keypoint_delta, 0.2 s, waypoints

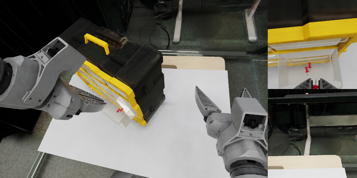R 173 448 229, 15 43 89, 98 2 -17, 119. L -170 367 182, 23 94 24, 71 0 -71, 7. Base. Camera 640, -17 85 51, 98 20 0

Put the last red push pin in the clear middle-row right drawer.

R500500500 L513516517495500506500500498 B500500500
